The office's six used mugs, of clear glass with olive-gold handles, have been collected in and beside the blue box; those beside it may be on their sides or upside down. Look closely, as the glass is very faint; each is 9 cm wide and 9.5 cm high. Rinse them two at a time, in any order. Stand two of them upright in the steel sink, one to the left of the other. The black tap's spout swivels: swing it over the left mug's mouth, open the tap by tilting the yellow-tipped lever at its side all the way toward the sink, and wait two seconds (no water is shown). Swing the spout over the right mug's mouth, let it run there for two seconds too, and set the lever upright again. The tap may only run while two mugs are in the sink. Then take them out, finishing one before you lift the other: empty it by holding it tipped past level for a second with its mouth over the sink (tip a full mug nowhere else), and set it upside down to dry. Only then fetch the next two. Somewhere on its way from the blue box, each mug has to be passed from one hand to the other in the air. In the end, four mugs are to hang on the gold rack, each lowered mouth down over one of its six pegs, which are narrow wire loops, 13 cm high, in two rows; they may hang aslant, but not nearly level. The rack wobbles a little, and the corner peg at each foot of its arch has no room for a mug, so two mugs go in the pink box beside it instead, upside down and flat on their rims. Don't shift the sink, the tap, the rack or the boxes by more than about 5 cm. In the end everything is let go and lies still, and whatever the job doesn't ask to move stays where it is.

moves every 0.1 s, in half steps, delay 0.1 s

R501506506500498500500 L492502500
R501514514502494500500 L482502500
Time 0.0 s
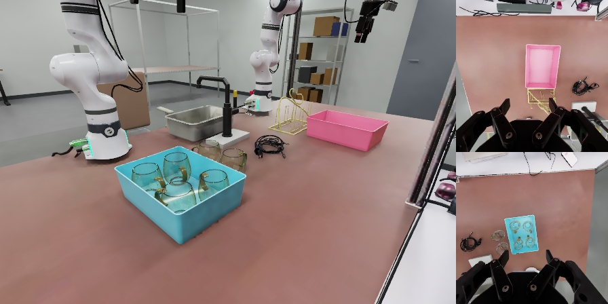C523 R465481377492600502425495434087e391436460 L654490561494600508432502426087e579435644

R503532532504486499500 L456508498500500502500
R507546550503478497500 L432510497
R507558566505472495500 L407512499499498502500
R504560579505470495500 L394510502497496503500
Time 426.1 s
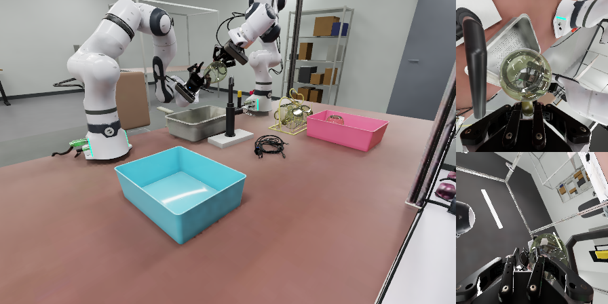C523 R471514549549439438571569487044e410467535 L479516562431563536427440466018e552432647

R502506501
R500504502
hold
R497506505 L503496493
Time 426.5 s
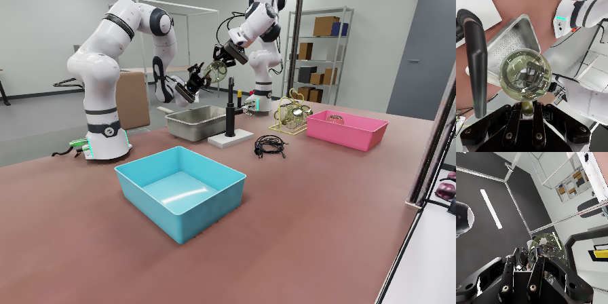C523 R471515549549439438571570488044e410467535 L479516562432564536427441467018e552432647

R494510508 L507490486
R484522520 L519472469
R475532533 L530458454
R465542543 L542448443
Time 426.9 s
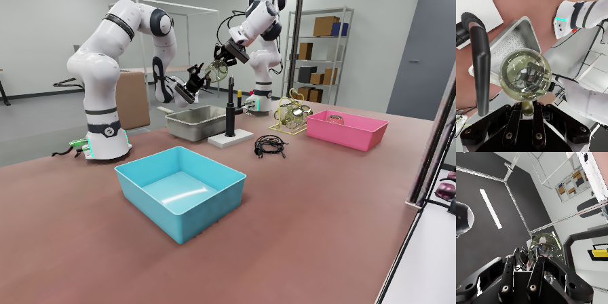C523 R471516550550439438570570488044e410469536 L481515560433565536426442467018e553432646

R458548551 L549444435
R456546551 L557448435
R458544549497506497500 L559454437505498503490
R467534536497506497500 L567466443505498503490
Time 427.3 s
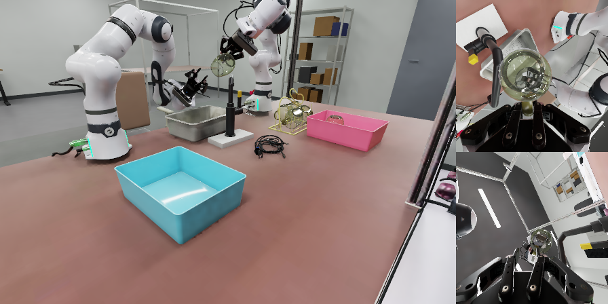C523 R466523556552440439569571489044e408474540 L489507552433566535425442467018e558433641

R475524526499506496500 L570474447
R485510514499506496500 L576488456505498503490
R492508508 L577500461
R493508504 L580512471502496501490
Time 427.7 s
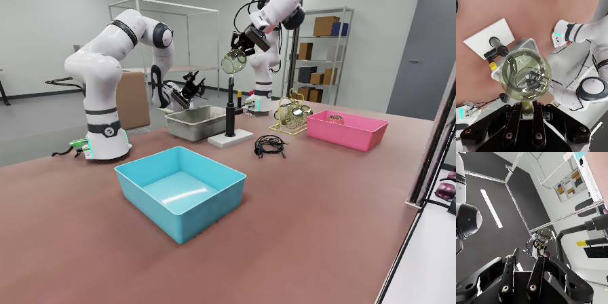C523 R463526560550440438570570489044e408479543 L504504544433566535425443465018e565435636

R493508504 L577522480
R493508504 L577530486500496502490
R493508504 L576536492500498500490
R493508504 L577540494500496500490
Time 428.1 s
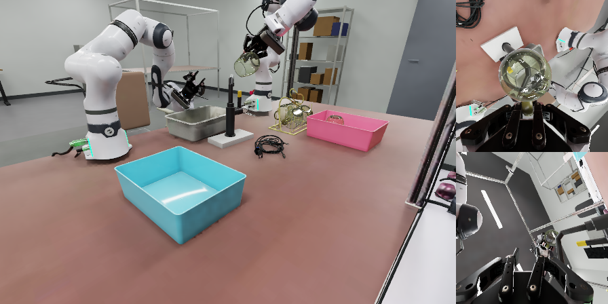C523 R463526560550439438570570488044e408479544 L516507541433566534426445462018e569436634

R495508503 L575544497500496498490
R497508503 L575548497499492496490
R497508503 L576550499499492494490
R497508503 L576552499498488492490
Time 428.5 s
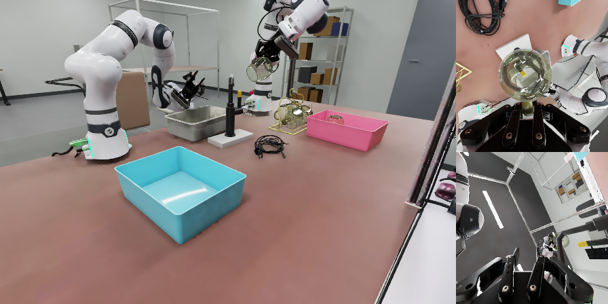C523 R462526560549439438571570487044e408480544 L531513540434568531426448457018e573437634

R497508503 L575554495498486490490
R499508502 L574556493498484490490
R499508502 L576556492497484488490
R499508502 L576556492497482486490
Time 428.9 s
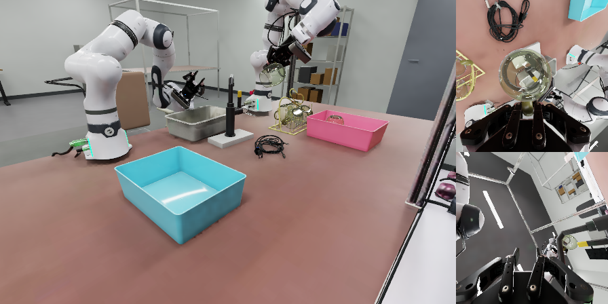C523 R462526560549439438571569487044e408480544 L544519539436572527427453451018e575437635

R499508502 L576556491498480484490
R499508502 L576556491498478484490
R499508502 L574554491500476482490
R499508502 L574554491500474482490
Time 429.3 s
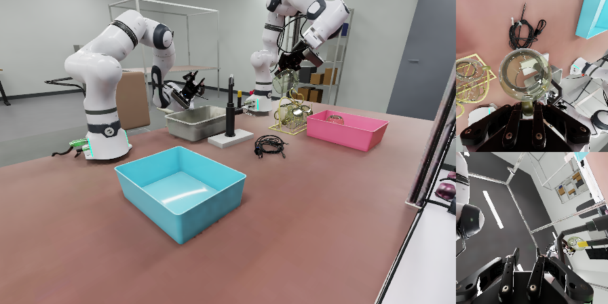C523 R462526560549439438571569487044e408480544 L558526537439577520429458444018e577437635

R499508502 L576554492501474479490
R499508502 L576552492501474479490
R499508502 L576552492501472477490
R499508502 L576552492501472477490
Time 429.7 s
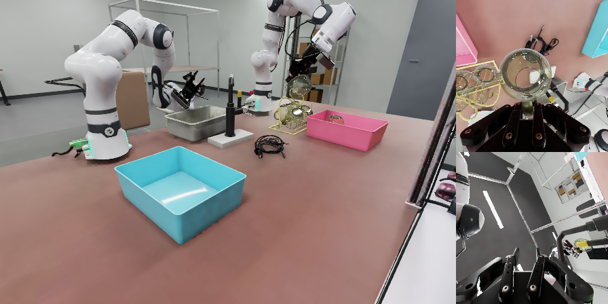C523 R462526560549439438571569487044e408480544 L569531536444582514432465435018e578438636

R499508502 L576554492501470477490
R499508502 L579552494501470477490
R499508502 L579552494502470475490
R499508502 L579552496502468475490
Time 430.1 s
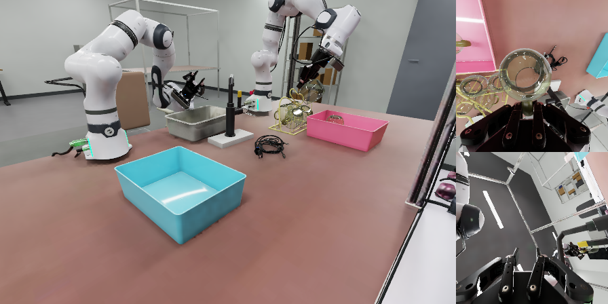C523 R462526560549439438571569487044e408480544 L583537534452588507439473425018e579438637

R499508502 L579552494502468475490
R499508502 L579552494502466475490
R499508502 L579554494502466473490
R499508502 L579554494502466473490
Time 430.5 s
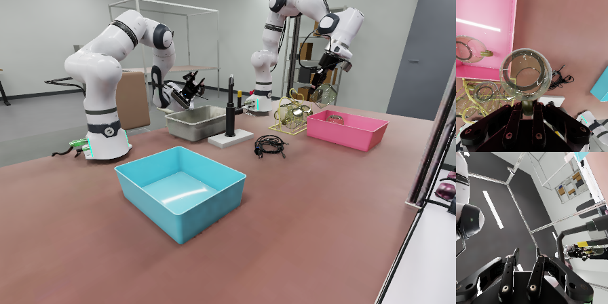C523 R462526560549439438571569487044e408480544 L597543533464593501450482415018e580438637

R499508502 L578554492502466473490
R499508502 L578552492502464473490
R499508502 L578552492501464471490e498506484
R499508502 L576552491501462469490e496506482
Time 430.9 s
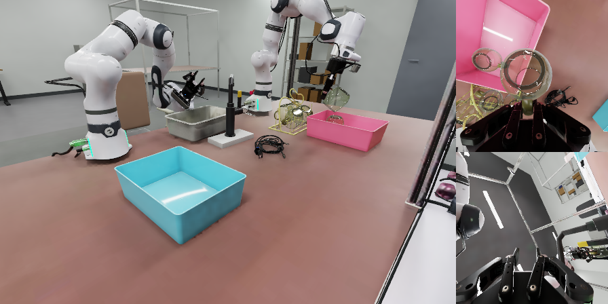C523 R462526560549439438571569487044e408480544 L611549532477597497465489407018e582439636

R499508502 L574550491501462469490
R499508502 L572548491503462469490
R499508502 L574548491503462469490
R499508502 L574548491501462469490
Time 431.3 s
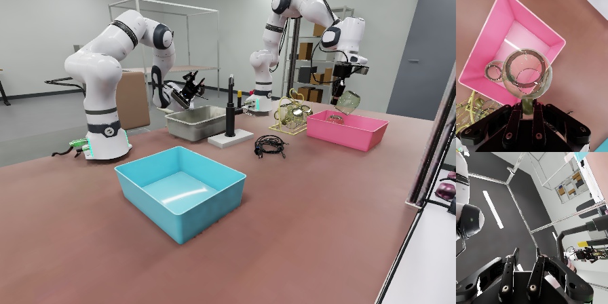C523 R462526560549439438571569487044e408480544 L625555531494600496484495401018e583440633

R499508502 L568544490501464471490
R499508502 L551536488501472477490
R499508502 L540530487499478480490
R499508502 L533524484498482482490
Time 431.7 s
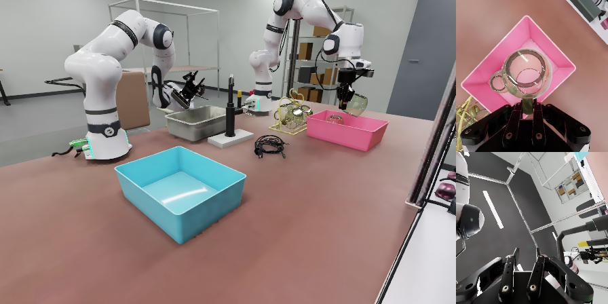C523 R462526560549439438571569487044e408480544 L636561532508600499502498400018e585442630

R499508502 L529522485498484484490
R499508502 L524520486499488486490
R499508502 L517518486499490488490
R499508502 L513516487500492490490
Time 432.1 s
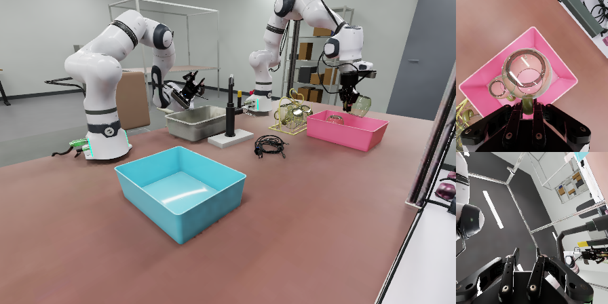C523 R462526560549439438571569487044e408480544 L642563531515599500511498401018e585444628

R499508502 L511516485500494492490
R499508502 L511516487500494492490
R499508502 L511518487500494492490
R499508502 L507516488500496492490
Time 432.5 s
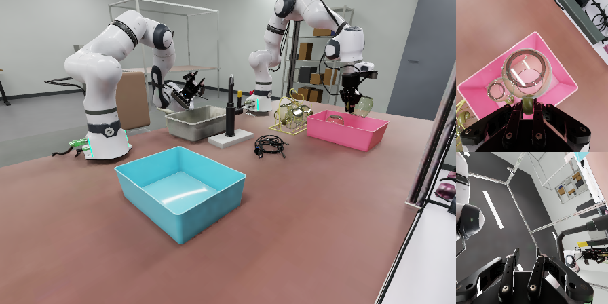C523 R462526560549439438571569487044e408480544 L645563531519598501516498401018e586445627

R499508502 L502514489499498494490
R499508502 L497512488
R499508502 L495510489
R499508502 L496510491
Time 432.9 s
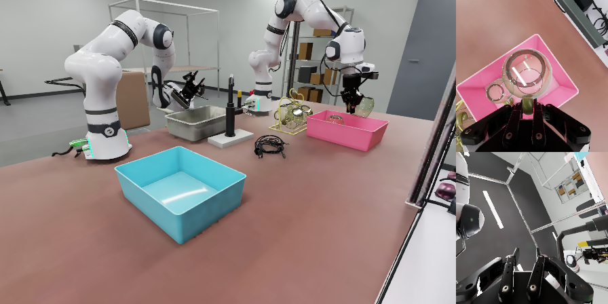C523 R462526560549439438571569487044e408480544 L646564531520598502518498402018e586446626

R499508502 L493510489
R499508502 L494510491
R499508502 L495508495
R499508502 L498504500
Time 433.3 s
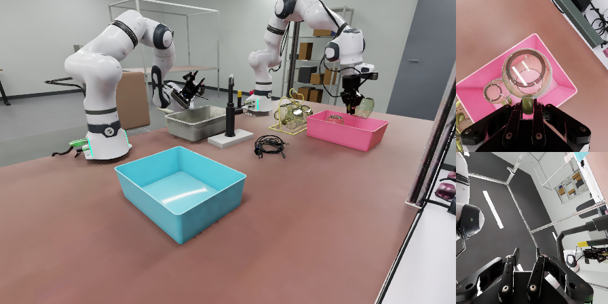C523 R462526560549439438571569487044e408480544 L646565529521598501517497402018e586446625

R499508502
R499508502 L501498504
R499508502 L501498504
R499508502 L499498502
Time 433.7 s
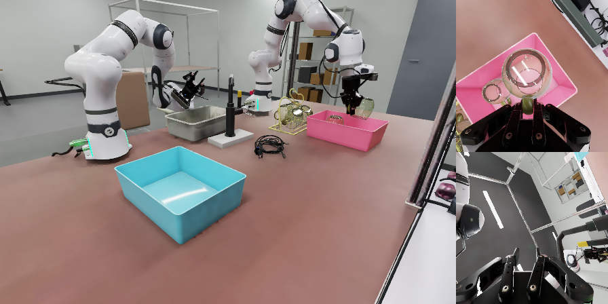C523 R462526560549439438571569487044e408480544 L646566529522598501517497402018e586446625

R499508502 L499498502
R499508502 L499498502
R499508502 L499498502
R499508502 L499498502
R499508502 L499498502
R499508502 L499498502
R499508502 L499498502
R499508502 L499498502
R499508502 L499498502
R499508502 L499498502
R499508502 L499498502
R499508502 L499498502
R499508502 L499498502
R499508502 L501500504501502496490
R499508502 L506502507502504491490
R499508502 L514508509504508481490
R499508502 L521512511505512470490
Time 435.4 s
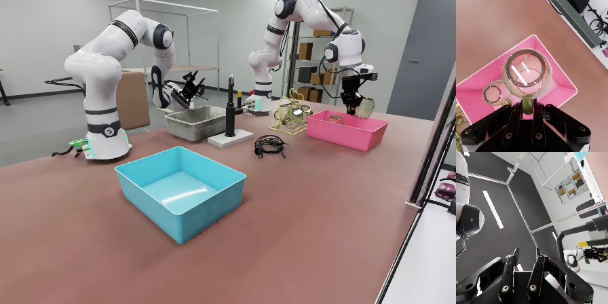C523 R462526560549439438571569487044e408480544 L647566530526597501515498401018e585446625

R499508502 L522532513505512468490
R499508502 L517550512505512470490
R499508502 L510570508504508481490
R499508502 L507586503502504489490
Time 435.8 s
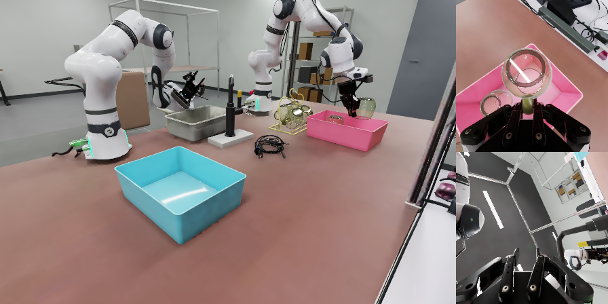C523 R462526560549439438571569487044e408480544 L650570532540592501508498400018e584447623

R499508502 L507598496
R499508502 L508604492
R499508502 L510602491
R499508502 L511596487
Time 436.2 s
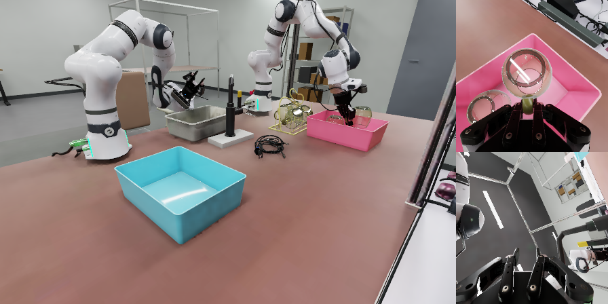C523 R462526560549439438571569487044e408480544 L649582534542591501507498400018e586450619

R499508502 L513584485
R499508502 L516574480
R499508502 L518558479
R499508502 L518548479
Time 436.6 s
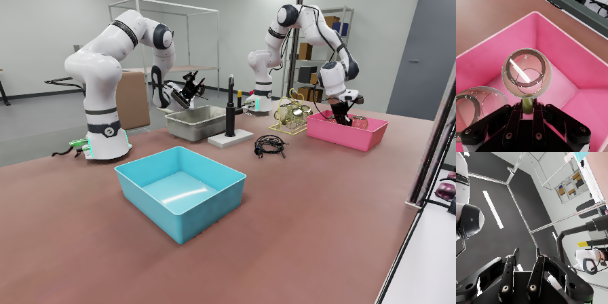C523 R462526560549439438571569487044e408480544 L648594534541591501507498400018e588456614

R499508502 L518536479
R499508502 L516526482
R499508502 L516518482
R499508502 L517514484
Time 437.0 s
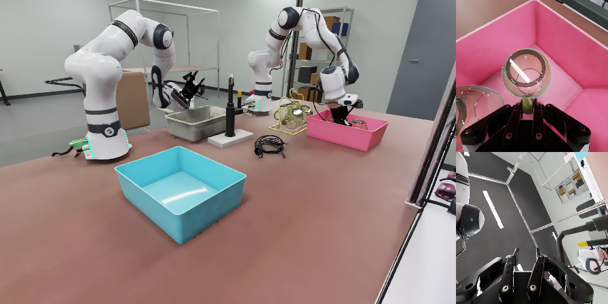C523 R462526560549439438571569487044e408480544 L649598534541591501507498400018e589458612

R499508502 L517512484
R499508502 L515512486
R499508502 L515514486501498496528
R499508502 L511514487501498498528
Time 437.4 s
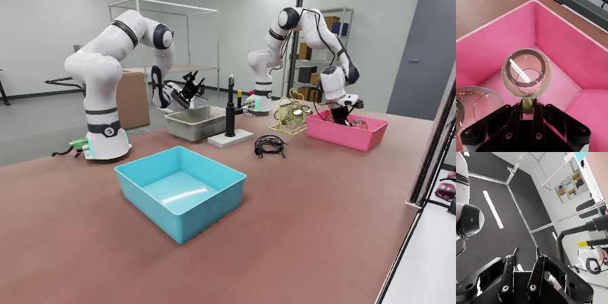C523 R462526560549439438571569487044e408480544 L650598533542591501507498400018e589459611

R499508502 L508512490501498498528
R499508502 L503510497502498500518
R499508502 L501508504502498500505
R499508502 L500506508
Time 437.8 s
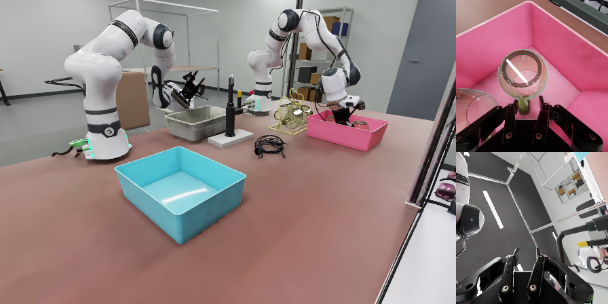C523 R462526560549439438571569487044e408480544 L651599531543590501507497400045e589461610

R499508502 L498502509
R499508502 L497500507
R499508502 L497498503
R499508502 L497498503
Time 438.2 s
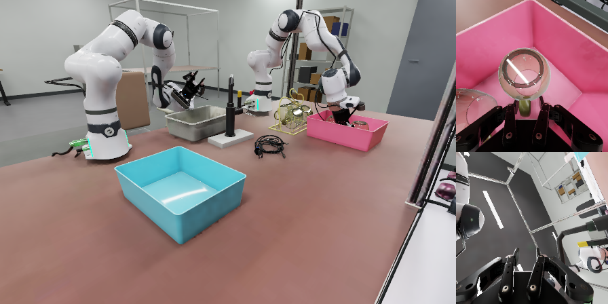C523 R462526560549439438571569487044e408480544 L651600532543590502508498400045e589461609

R499508502 L497498503
R499508502 L497498503
R499508502 L497498503
R499508502 L497498503
R499508502 L492490502
R499508502 L490482502
R499508502 L480460503
R499508502 L470440503
R499508502 L460420505
R499508502 L451408509
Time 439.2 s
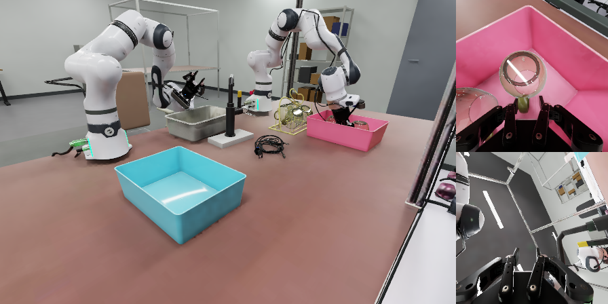C523 R462526560549439438571569487044e408480544 L649595530545589501507498400045e587458611

R499508502 L452402513
R499508502 L457402516501500506500
R499508502 L466402520502500508500
R499508502 L476404520502502508500
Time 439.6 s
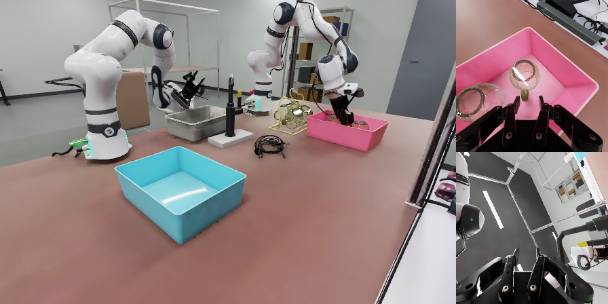C523 R462526560549439438571569487044e408480544 L645582529546589501508497400045e583452616

R499508502 L482408519502502508500
R499508502 L484414518502502508500
R499508502 L486432518502502508500
R499508502 L487452515502504508500
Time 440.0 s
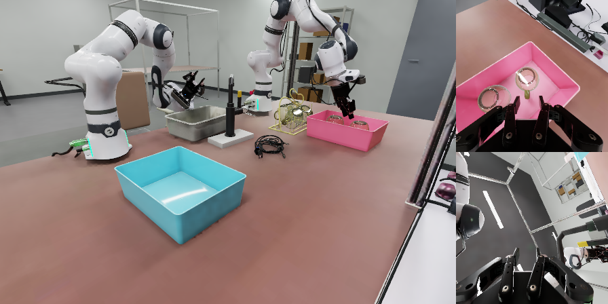C523 R462526560549439438571569487044e408480544 L644567530546589502509498400045e580446622

R499508502 L487474515500504508500
R499508502 L487490515500504508500
R499508502 L489498513500502508500
R499508502 L488500511500502508500
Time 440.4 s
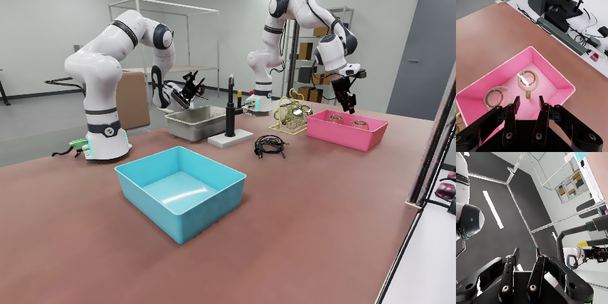C523 R462526560549439438571569487044e408480544 L644564530546589502509498400045e578444624

R499508502 L490498509500502508500
R499508502 L490498509500502508500
R499508502 L492496508499504506500
R499508502 L496496507
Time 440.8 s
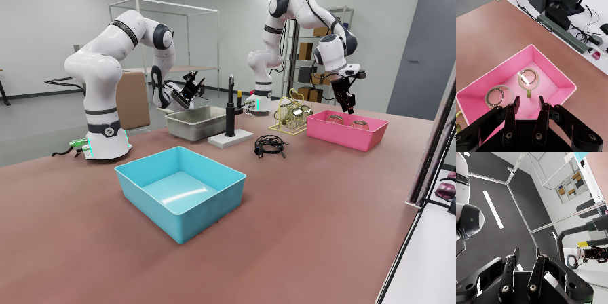C523 R462526560549439438571569487044e408480544 L643564531544590502508498400045e579443625

R499508502 L497496503
R499508502
R499508502 L497502497
R499508502 L499504496
